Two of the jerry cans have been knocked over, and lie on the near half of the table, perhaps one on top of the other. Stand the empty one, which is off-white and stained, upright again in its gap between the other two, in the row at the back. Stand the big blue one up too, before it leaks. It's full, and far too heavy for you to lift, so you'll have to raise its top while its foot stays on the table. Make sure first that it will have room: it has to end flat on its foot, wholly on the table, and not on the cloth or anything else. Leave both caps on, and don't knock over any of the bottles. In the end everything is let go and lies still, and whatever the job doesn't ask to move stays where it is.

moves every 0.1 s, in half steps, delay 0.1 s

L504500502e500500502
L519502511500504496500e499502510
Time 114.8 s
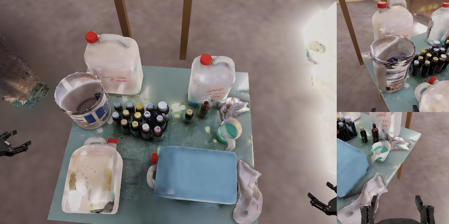C566 R627707271465558574590498543070e597677162 L367707317546556568583499445070e371691202

L542502521497508492500e498506522
L560502530495512490500e494506532
L579498534495516490500e495506540
L591496537493518490500e493504547
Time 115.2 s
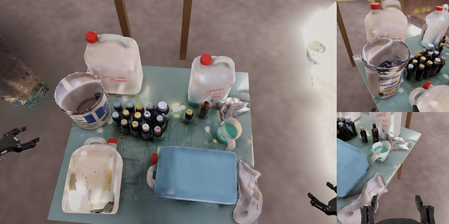C566 R627707271465558574590498543070e597677162 L377708323555555563579492439070e370692207

L601490537493520490500e494502553
L605488532491520491500e494496555
L606486526489522493500e492490557
L600484521488522497500e492484557
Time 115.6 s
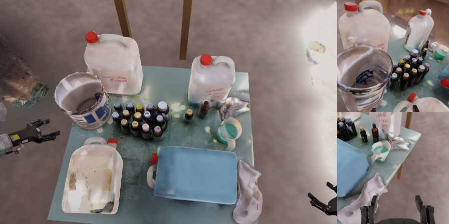C566 R627707271465558574590498543070e597677162 L401706329568556549567480429070e369690219

L595482513488520501500e492478555
L585484506488518503500e494474549
L572488501486516505500e493470545
L558490496484512507500e493466539
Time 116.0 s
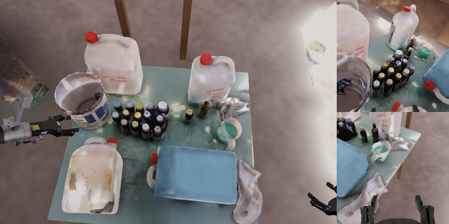C566 R627707271465558574590498543070e597677162 L417705330572561534559474424070e367686228

L545490491486510507500e494466531
L533492490488506507500e494466523
L523494488489504509500e495468518
L515496489489502509500e497472514
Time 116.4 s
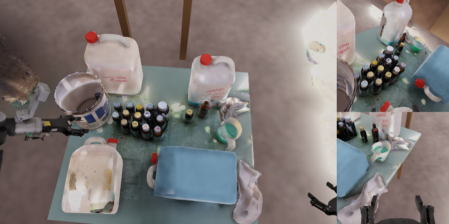C566 R627707271465558574590498543070e597677162 L423704328570567526557470424070e367680233

L509496489490502507500e497478510
L505498492494502504500e498482506
L502498496e498490502
Le500496500
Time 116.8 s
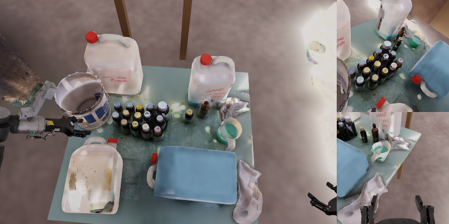C566 R627707271465558574590498543070e597677162 L424703326568570522557468424070e366677234

hold
hold
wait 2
L500514504503502508463
L501526508509504515463
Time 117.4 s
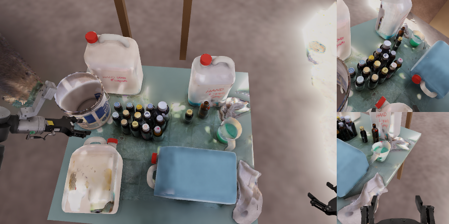C566 R627707271465558574590498543070e597677162 L424704326566572522558470424058e366677235

L505546514508508523475
L507566516504512530494e508502529
L513548511501512520500e506494526
L505542512502512522500
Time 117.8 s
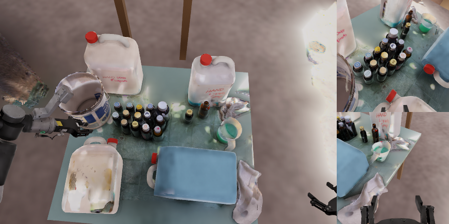C566 R627707271465558574590498543070e597677162 L424715329554581521557483420034e367677239

L501552516500516530500
L509554509498522530500
L509546507498522530500e515490543
L504540506498522530500e513480541
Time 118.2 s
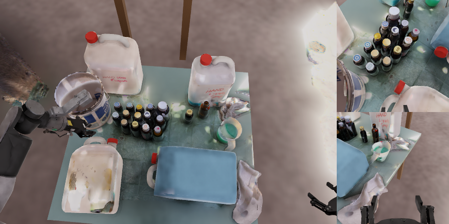C566 R627707271465558574590498543070e597677162 L423727331534593514548496412034e370676247

L498538506498524530500
L500532504496524528500
L498530502494524531500
L496528504494526531500
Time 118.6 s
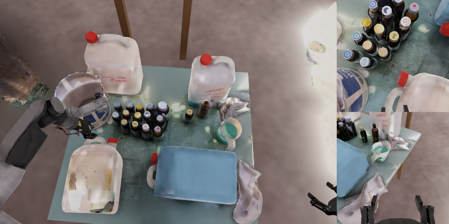C566 R627707271465558574590498543070e597677162 L423734331517598508535501406034e373671255

L494526504492526529500
L492526503490526529500
L492526503488526529500
L492528505486526527500
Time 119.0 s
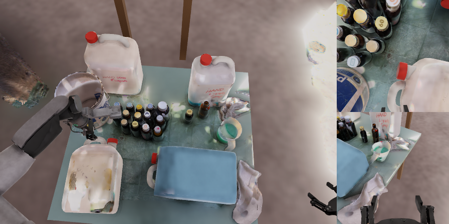C566 R627707271465558574590498543070e597677162 L421741332496600498514498401034e381660266

L492530505484524527500
L492534505482520523500
L494532504481516517500
L492528505485512515500
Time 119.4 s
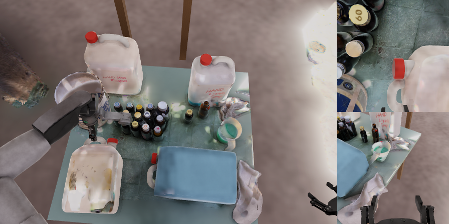C566 R627707271465558574590498543070e597677162 L420748332481597487502487401034e391654275

L494516504491508511500
L498514502492504505500
L498512502494502502500e529484516
L498514500494502504500e527484514
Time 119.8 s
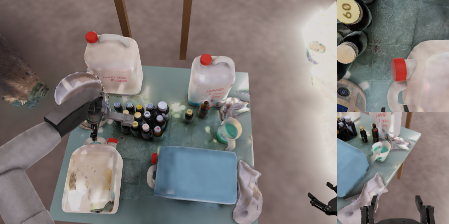C566 R627707271465558574590498543070e597677162 L419751332478596482501482402034e397653280

L494510502496504506500
L498512502
L500514498496502502500
L500514498e519498511
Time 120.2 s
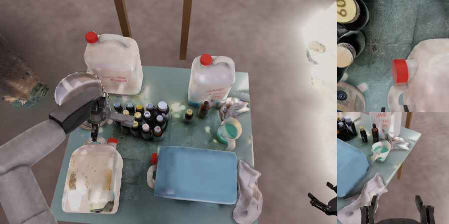C566 R627707271465558574590498543070e597677162 L418753333475595481500480402034e400652281

L502508498e515496507
hold
hold
hold
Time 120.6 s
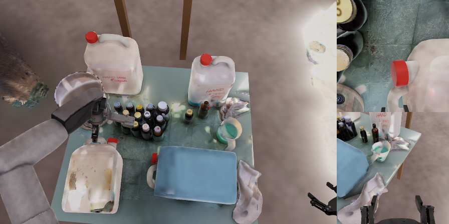C566 R627707271465558574590498543070e597677162 L419754333475595480499479402034e402652282

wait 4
L500512502498502498500
L498524502
L498528498498500496500
L500522498
L498518496
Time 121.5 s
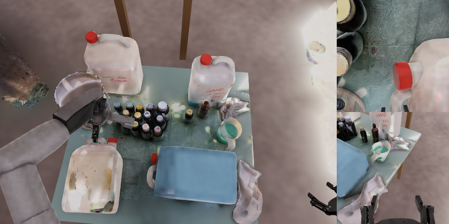C566 R627707271465558574590498543070e597677162 L418758333476595480498478402034e402654283

L498516496
L498514496
L498514496
L496514496
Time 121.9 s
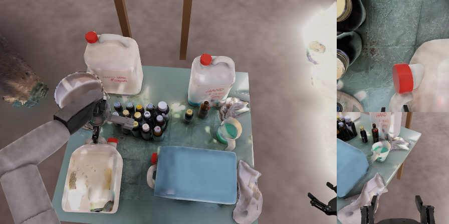C566 R627707271465558574590498543070e597677162 L418760332476595479498478402034e402655283

L496514496
L498508496500500500466
L498506498500500500466
L498504498500498500475
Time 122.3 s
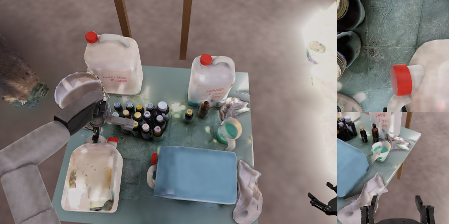C566 R627707271465558574590498543070e597677162 L418761332476595479498478402025e402656283

L498504498500498500476
L498504500500500500477
L498504500500500500477
hold
hold
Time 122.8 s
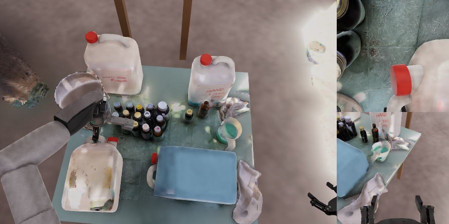C566 R627707271465558574590498543070e597677162 L418761332476595480497479402024e401655282

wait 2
L502492498502508498490
L504484498504514496490
L510464495507522489490
L514450493511530483490
L516438493514530479490
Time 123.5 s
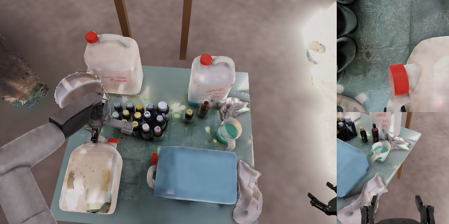C566 R627707271465558574590498543070e597677162 L419756331480597488481484403024e395652278

L515436491516526477490
L515432491518524475490
L518430493518522473490
L516428493518520473490
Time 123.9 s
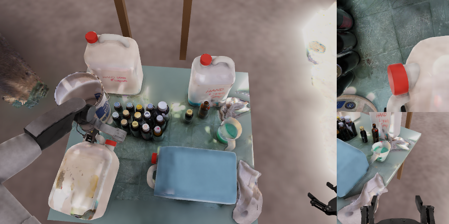C566 R627707271465558574590498543070e597677162 L423743329499600502460502408024e381647263

L516426493520520472490
L514422493522518472490e442522418
L514420495524516470490e448532418
L512418493524514470490
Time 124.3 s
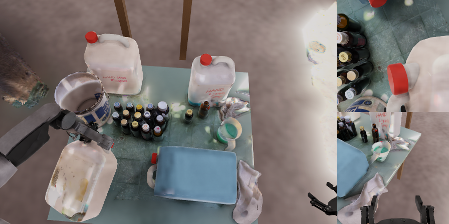C566 R627707271465558574590498543070e597677162 L425730327517597514452521415024e372650250

L510416493524514470490
L510412497526512470490
L510410497526508470490
L510408497526506470490
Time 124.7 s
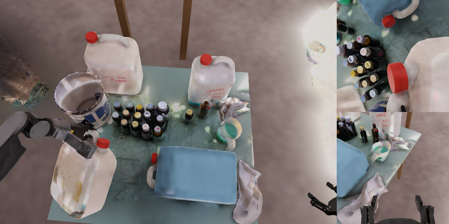C566 R627707271465558574590498543070e597677162 L427714325539588527451544425023e365657235

L510406499528506470490
L508404503528502470490
L508402503528498472490
L511398507528496472490
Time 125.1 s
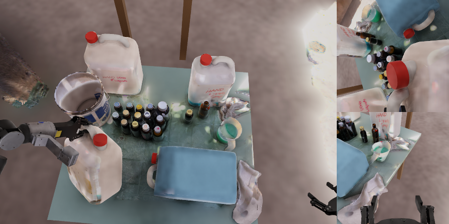C566 R627707271465558574590498543070e597677162 L429696325556572541462566436023e363665225

L513398509530494472490
L515398515530490474490
L517398517528486476490
L524398526527480480490
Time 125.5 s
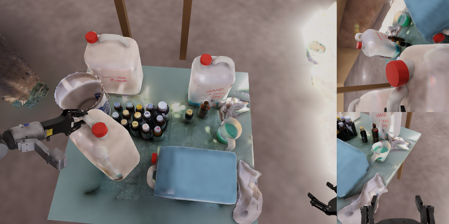C566 R627707271465558574590498543070e597677162 L432677328564551558480583448022e363669219

L532400532527478482490e500490498
L545410541525474488490e497472518
L554426548520470493490
L559448544514474499490
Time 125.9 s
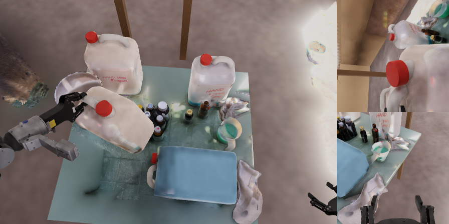C566 R627707271465558574590498543070e597677162 L440659339551533579500592461022e364664224

L559458540510478503490
L557464540508480505490
L559468542509480507490
L563476541507482510490
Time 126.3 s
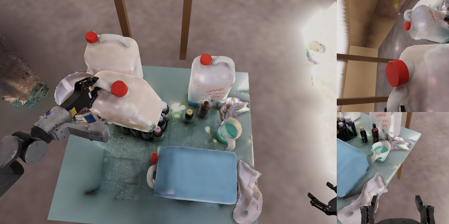C566 R627707271465558574590498543070e597677162 L449654347537531587504594465022e366654236

L565480541505482510490
L544484527502488506490
L544486527503490508490
L549488541503484508490
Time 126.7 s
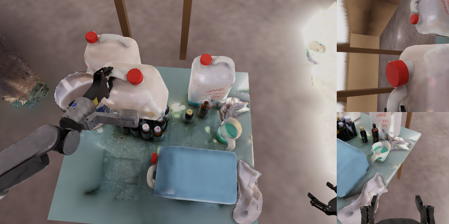C566 R627707271465558574590498543070e597677162 L458653354525533591503594466022e374643251

L565486545505484510490
L546490527505490508490
L546494527503492508490
L549494535503488510490
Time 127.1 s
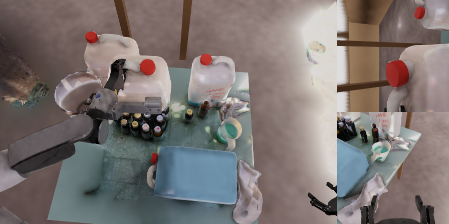C566 R627707271465558574590498543070e597677162 L467653362514533593500594466022e387635264

L555492534505488510490
L546494527503490508490
L527494516502496504490
L523494512504498502490
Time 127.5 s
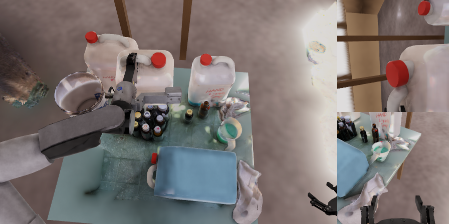C566 R627707271465558574590498543070e597677162 L475654367506533594497594467022e398632273

L521494514506496504490
L525492514508496503490
L519490513508498503490
L511488509506498504490
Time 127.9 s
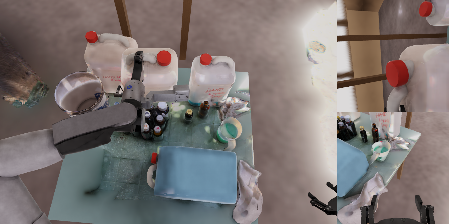C566 R627707271465558574590498543070e597677162 L479655369503531595495595469022e404630275

L509486509506496502490
L511486509506496502490
L511486509506498504490
L509486509506498502490
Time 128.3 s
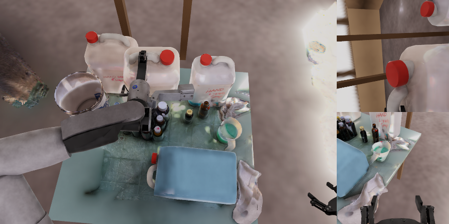C566 R627707271465558574590498543070e597677162 L481656371501530595494595470022e408628276

L504486506506498502490
L502486502
L500484502
L500486502
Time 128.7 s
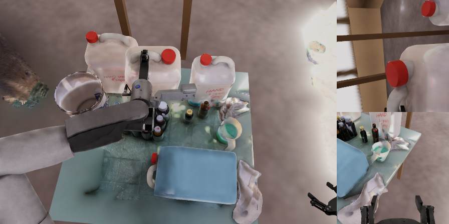C566 R627707271465558574590498543070e597677162 L482655371500529596494596471022e409627276

L500486502
L500486502
L500488502
L500492500
L500496500
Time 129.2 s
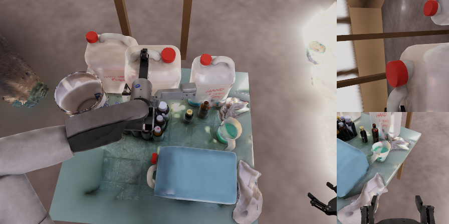C566 R627707271465558574590498543070e597677162 L482654372499527596494596473022e410626276

hold
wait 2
L505504510496502498490e504498500
L516514531488504497490e518490501
L526522556480508495490e536482501
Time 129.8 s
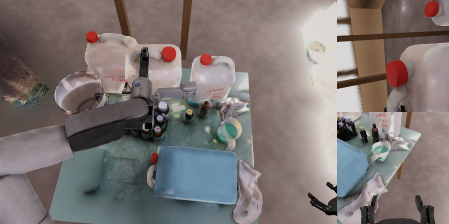C566 R627707271465558574590498543070e597677162 L484655374502530595495595470022e412625276

L529516568476512496490e546476501
L521500567478512498490e548476498
L514488553482510501490e544478497
L506488532490506503490e530486498
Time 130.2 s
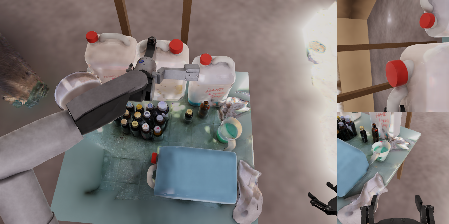C566 R627707271465558574590498543070e597677162 L489656386511545588493589455022e419621276

L501494514e514494499
L498502504
L500506500
L500506498
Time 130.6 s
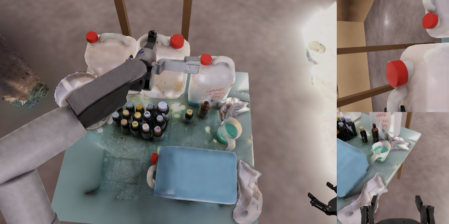C566 R627707271465558574590498543070e597677162 L489655388511546588492589455022e421620276

L502506498
L502506498
L500506498
hold
hold
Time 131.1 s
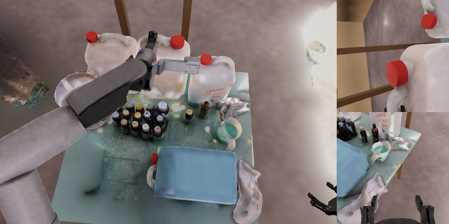C566 R627707271465558574590498543070e597677162 L490655388511546588491589454022e422620276

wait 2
L500502526
L502504550500498498490
L501520564500494500490
L503536564500494500490
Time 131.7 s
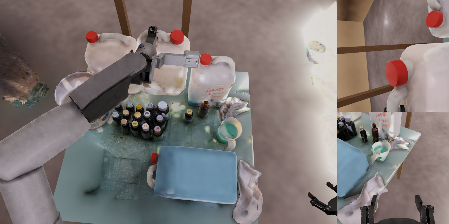C566 R627707271465558574590498543070e597677162 L490656396511546588493589454022e426623279

L504540556
L503550542
L502564534502498500490
L502568528
